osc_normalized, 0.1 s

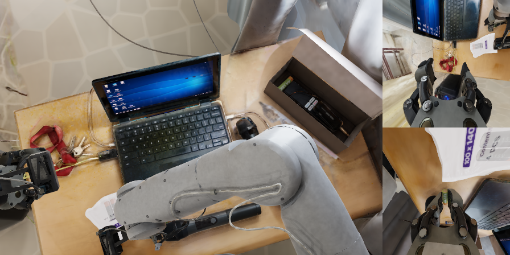R 262 52 21, -10 0 -99, 99 10 -10, 12. L 412 215 276, 32 -53 -79, -93 0 -38, 62. Camera 212 -29 1104, 24 -7 -97, -27 -96 0

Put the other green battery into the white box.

[0.041, -0.007, 0.074, 0.000, 0.000, 0.000, 1.00, 0.000, 0.000, 0.000, 0.000, 0.000, 0.000, -0.02]
